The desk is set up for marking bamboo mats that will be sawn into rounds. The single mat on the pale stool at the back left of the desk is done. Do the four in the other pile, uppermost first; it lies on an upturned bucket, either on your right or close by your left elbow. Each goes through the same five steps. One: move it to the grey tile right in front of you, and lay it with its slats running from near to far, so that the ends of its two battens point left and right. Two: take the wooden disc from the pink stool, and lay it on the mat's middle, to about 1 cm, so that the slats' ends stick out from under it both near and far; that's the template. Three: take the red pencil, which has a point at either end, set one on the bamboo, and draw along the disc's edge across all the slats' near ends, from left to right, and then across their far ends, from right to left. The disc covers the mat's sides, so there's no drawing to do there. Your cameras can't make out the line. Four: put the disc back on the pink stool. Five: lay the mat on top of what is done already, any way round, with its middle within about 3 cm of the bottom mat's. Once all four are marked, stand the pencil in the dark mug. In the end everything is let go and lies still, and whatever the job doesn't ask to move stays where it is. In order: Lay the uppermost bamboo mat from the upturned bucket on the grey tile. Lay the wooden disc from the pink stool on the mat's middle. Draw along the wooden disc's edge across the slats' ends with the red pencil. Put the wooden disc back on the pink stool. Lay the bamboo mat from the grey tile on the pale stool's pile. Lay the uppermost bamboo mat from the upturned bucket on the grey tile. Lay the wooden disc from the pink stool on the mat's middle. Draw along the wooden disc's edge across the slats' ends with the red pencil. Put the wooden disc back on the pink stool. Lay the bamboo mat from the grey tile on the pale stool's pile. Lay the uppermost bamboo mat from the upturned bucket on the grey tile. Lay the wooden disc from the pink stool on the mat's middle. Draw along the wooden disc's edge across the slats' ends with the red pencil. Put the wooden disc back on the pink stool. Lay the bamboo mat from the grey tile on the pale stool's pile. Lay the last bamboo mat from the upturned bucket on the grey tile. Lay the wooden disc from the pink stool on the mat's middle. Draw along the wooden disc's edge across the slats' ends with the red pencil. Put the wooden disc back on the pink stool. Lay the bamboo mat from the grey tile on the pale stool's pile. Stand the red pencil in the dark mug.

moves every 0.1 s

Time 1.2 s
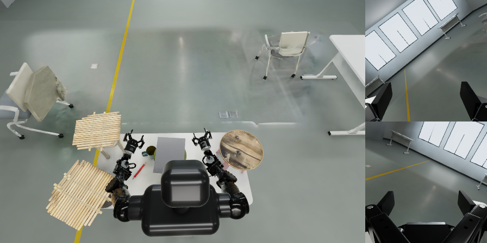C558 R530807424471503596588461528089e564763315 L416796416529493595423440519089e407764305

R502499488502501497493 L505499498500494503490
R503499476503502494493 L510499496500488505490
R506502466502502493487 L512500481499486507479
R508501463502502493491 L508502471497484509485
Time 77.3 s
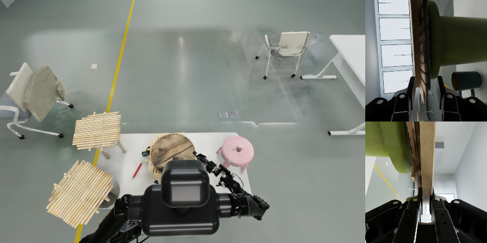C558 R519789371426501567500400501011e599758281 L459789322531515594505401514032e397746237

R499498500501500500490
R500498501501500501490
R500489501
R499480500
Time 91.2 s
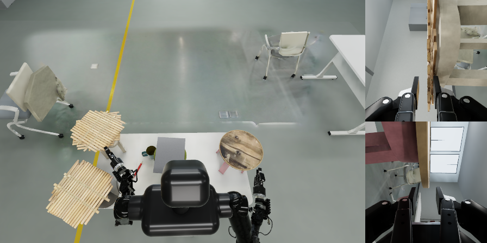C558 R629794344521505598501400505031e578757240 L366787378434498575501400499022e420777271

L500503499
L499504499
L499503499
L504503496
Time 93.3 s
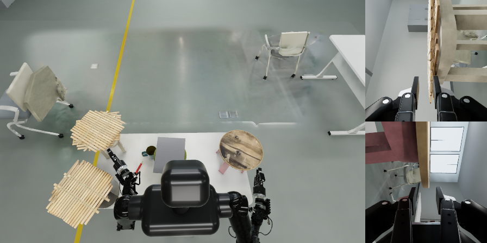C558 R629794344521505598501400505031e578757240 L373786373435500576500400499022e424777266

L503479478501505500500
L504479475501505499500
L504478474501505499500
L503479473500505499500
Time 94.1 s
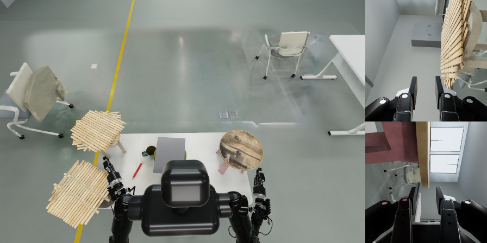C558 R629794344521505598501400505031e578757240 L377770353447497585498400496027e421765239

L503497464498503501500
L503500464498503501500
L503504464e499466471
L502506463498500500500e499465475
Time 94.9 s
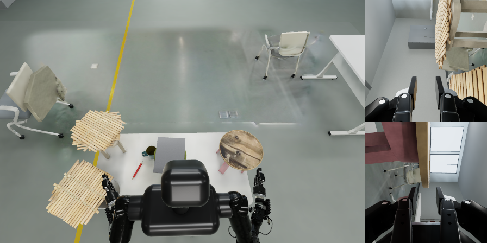C558 R629794344521505598501400505031e578757240 L382772324449502586497400501028e428741218

L506513466494496498500
L507512466494496498500e512474490
L507512466494495497500e511474491
L506513466492494496500
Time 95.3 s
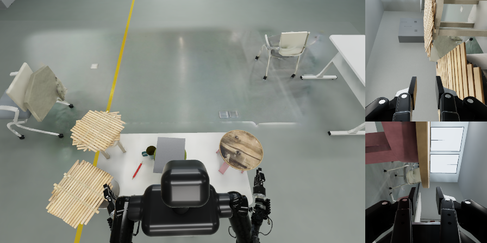C558 R629794344521505598501400505031e578757240 L385777311445512582492401509028e433731214

L504514467491494496500
L502515468491493496500
L496514470494495497500
L490511472496498498500
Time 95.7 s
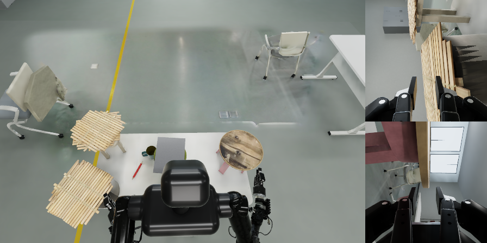C558 R629794344521505598501400505031e578757240 L385783299440522577486403517028e437723213

L487510473497500499500
L488509476
L491506484
L494508490
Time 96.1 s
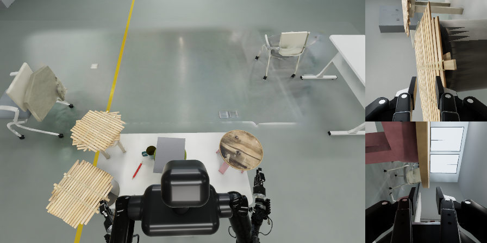C558 R629794344521505598501400505031e578757240 L381787291440525576485403519028e436721213

L495510493
L496510495e508513501
L497507497e510511501
L498507498
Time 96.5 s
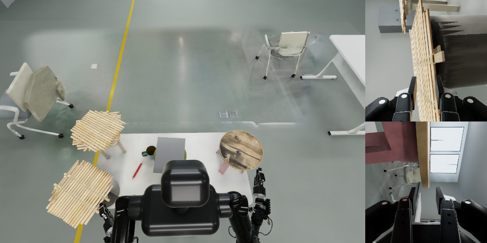C558 R629794344521505598501400505031e578757240 L380790289440525576485403520028e438723213

L499507500
L500507501
L500507501
L500507501
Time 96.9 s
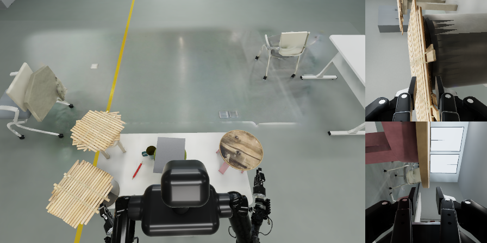C558 R629794344521505598501400505031e578757240 L380793289440525576485403520028e438726213

L500505501
L501502501
hold
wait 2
L495499504503500503500
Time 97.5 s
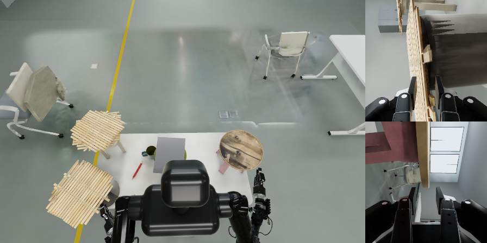C558 R629794344521505598501400505031e578757240 L380794289440524576486403519028e438728214

L490499507506500504500
L488500507505499503500
L489500506503499502500
L493500504502500501472
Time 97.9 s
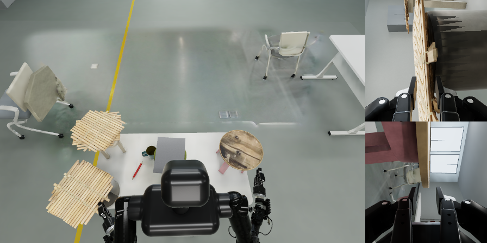C558 R629794344521505598501400505031e578757240 L376794291439517577489402514023e441734215

L497500502501500501472
L499500501500500501483
L500500500500500500493
L499499499500500500493
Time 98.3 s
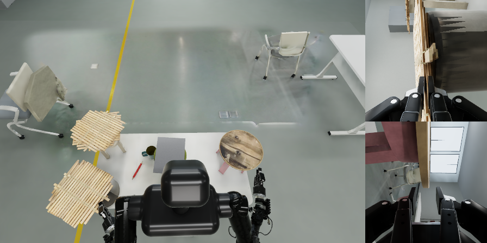C558 R629794344521505598501400505031e578757240 L376794291439517578490401513008e441735215

L499499499500500500493
L502494506500497501493
L505489513502494502493
L508486518503493502493
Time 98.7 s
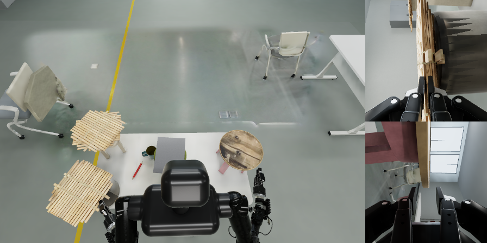C558 R629794344521505598501400505031e578757240 L376791294435515574491401512008e443736216

L508485519504492502493e501506502
L508484520504492502493e496507502
L508483521504494503494
L506480520504497503494
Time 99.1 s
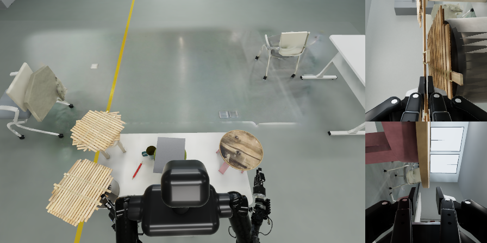C558 R629794344521505598501400505031e578757240 L379785301427510568494400508007e443739217

L504477518505499503494
L502474517505501503494e488501499
L501473517504502503494e485499498
L501473516504504504494
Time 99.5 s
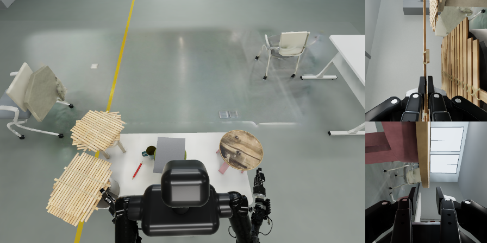C558 R629794344521505598501400505031e578757240 L380776308427503568498400502007e441739217

L501476514504503504494
L500486508502502502494
L500494504
L500498501
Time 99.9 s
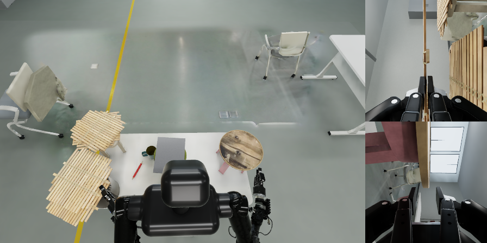C558 R629794344521505598501400505031e578757240 L380771310429500570500400500007e439739217

L500498501
L500498501
L500498501
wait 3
L507500510500506501494
L514501520500511502494
L519503527500516501494
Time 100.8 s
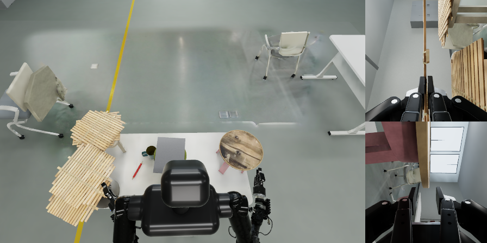C558 R629794344521505598501400505031e578757240 L382771314434499575502400500007e437739217

L522503529500518501494
L525503528500519501494
L527503527501519500494
L528503524501520500494
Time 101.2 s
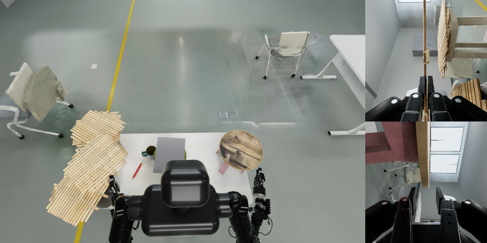C558 R629794344521505598501400505031e578757240 L392772326456498590502400498007e427740218

L528503522500520501494
L529504519500520501494
L529505517500520500494e488505506
L529505515500520500494e492507506
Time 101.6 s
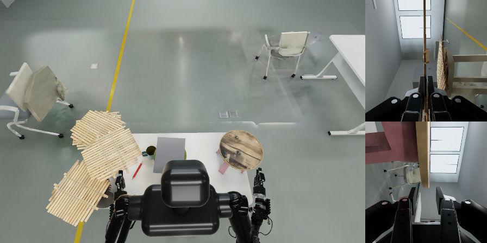C558 R629794344521505598501400505031e578757240 L406773335487497599502400497007e417741221

L526505513500519500494
L527505511501519500494
L527504510501519501494e485509512
L528504510501520500494e487510512
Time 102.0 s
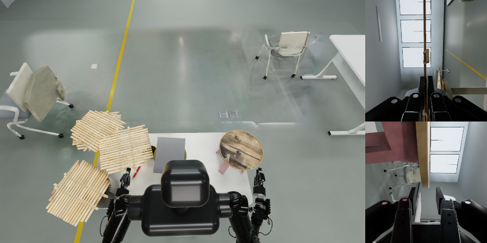C558 R629794344521505598501400505031e578757240 L418775339515497599501400497007e411744225

L526504510500519500494
L527504510500519501494
L528505509500520501494
L527505509500520500494e486515521
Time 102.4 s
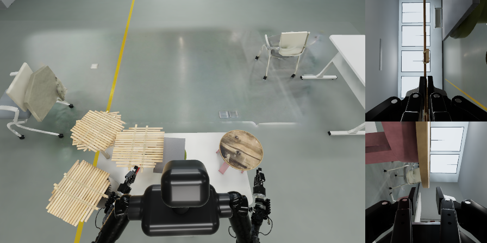C558 R629794344521505598501400505031e578757240 L428777342539497592500400497007e404746231

L526504509501520501494e489517522
L523503509501519501494
L524502508501519500494
L523502507500519500494
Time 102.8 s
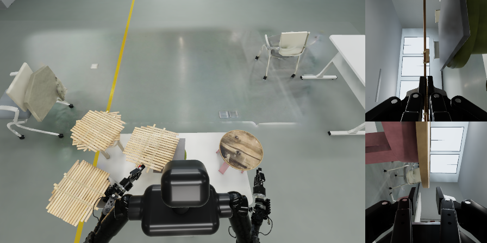C558 R629794344521505598501400505031e578757240 L440779345566498575499400498007e397752242

L522502507500520500494
L519503507499519501494e489512533
L517504507499518502494e490510534
L510509505499510503494
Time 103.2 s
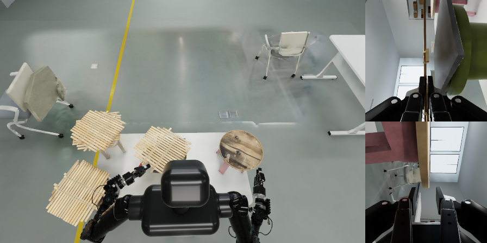C558 R629794344521505598501400505031e578757240 L448782346583501556501400500007e393756253

L502511504500503503494
L500513502499501502494
L500510502
L501507502499500500494
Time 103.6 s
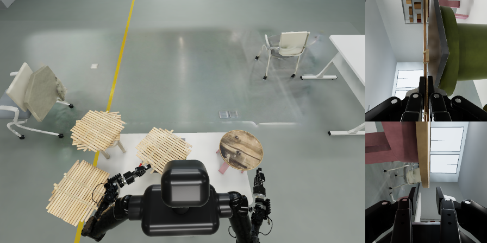C558 R629794344521505598501400505031e578757240 L448786347584504554504400501007e392757257

L501507501e496497504
L500509500499500502494e495496504
L498509501
L499509501499499502494
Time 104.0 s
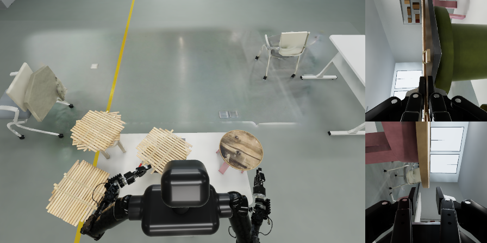C558 R629794344521505598501400505031e578757240 L448789347584505554505400502007e391756258

L500506501499499501519
L500504500499500501519
L500503499499500500515
L500503499
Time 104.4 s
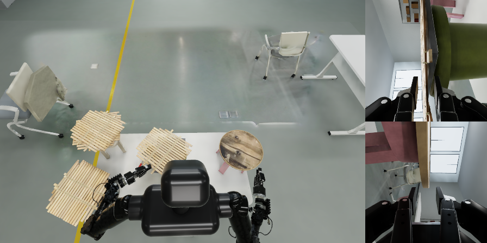C558 R629794344521505598501400505031e578757240 L448790347584506554506400502025e391756258

L500502500
L500502500
hold
hold
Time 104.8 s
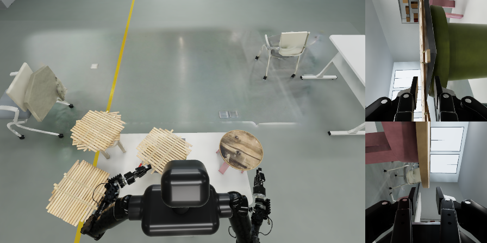C558 R629794344521505598501400505031e578757240 L448790347584507554506400503025e391756258

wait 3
L499500501500493500500
L498499502501487500500
L498499500501483499500
L497500501501481498500
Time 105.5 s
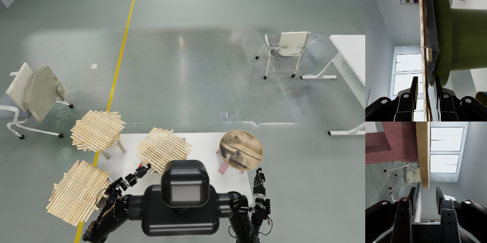C558 R629794344521505598501400505031e578757240 L447790349572505569506400502025e396757250

L497500500500480498500
L497499501500480498500
L497498501501480498500e536506472
L497499501501480498500e539506475
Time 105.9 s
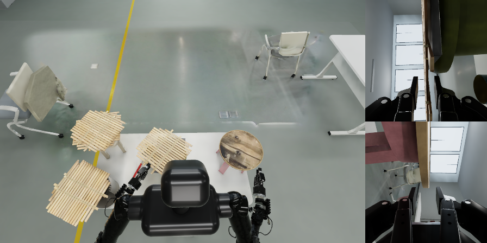C558 R629794344521505598501400505031e578757240 L445789350550503586504400501025e408759240

L496499501501480498500
L497499501501480498500
L496499501501480498500
L496498501501480498500
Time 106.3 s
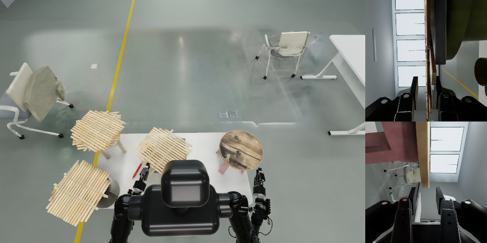C558 R629794344521505598501400505031e578757240 L443789351525501597502400500025e422761234

L496498501501482498500e518502496
L497498501501484498500e509503500
L498499501501492500476
L500499501500497500476
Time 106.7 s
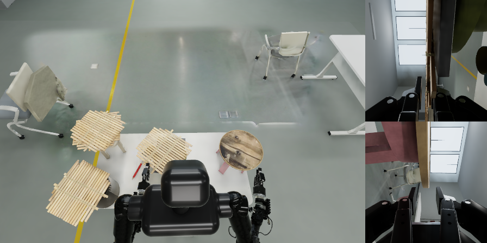C558 R629794344521505598501400505031e578757240 L442789351508500600500400500011e427762233

L499499500500499501486
L499499500500500500494
L499499500501500500494
L499499500501500500494
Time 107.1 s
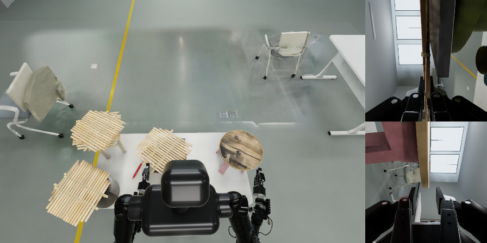C558 R629794344521505598501400505031e578757240 L442789351507500600500400500007e428762233

L497489503500504500494
L496479505500508500494
L495479508501514501494
L496486510501518501494e448492518
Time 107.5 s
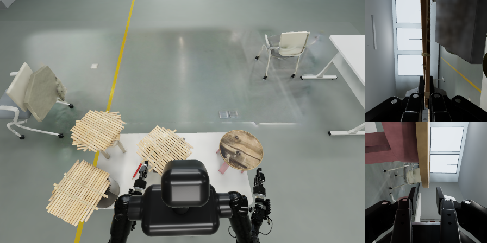C558 R629794344521505598501400505031e578757240 L441783353521500598499400500007e418760235

L496490514501520501494e446494526
L498492516501521502494
L497496517501521502494
L498498517501521501494
